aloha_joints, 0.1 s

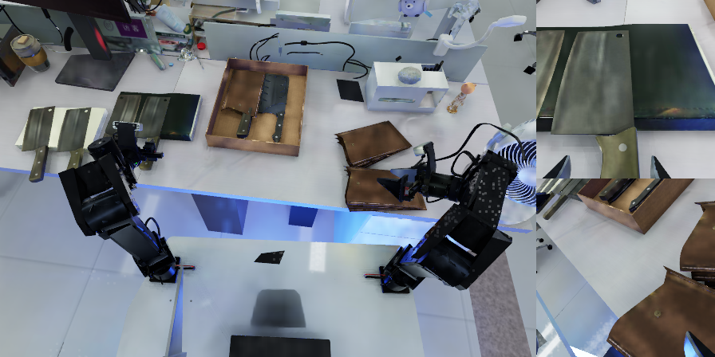R joints -38 70 50 -86 -65 -76, 213 -263 170, 44 78 -44, 61 -62 -49, 87. L joints 32 85 28 30 31 16, 360 423 78, 90 -3 -44, -4 -100 -1, 47. Camera -193 24 847, 50 2 -87, 4 -100 0
[0.567, 1.489, 0.481, 0.521, 0.542, 0.287, 0.54, -0.663, 1.213, 0.878, -1.494, -1.140, -1.321, 0.99]

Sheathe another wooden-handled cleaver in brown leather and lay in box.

[0.566, 1.489, 0.479, 0.519, 0.550, 0.283, 0.55, -0.663, 1.213, 0.878, -1.494, -1.142, -1.321, 1.00]
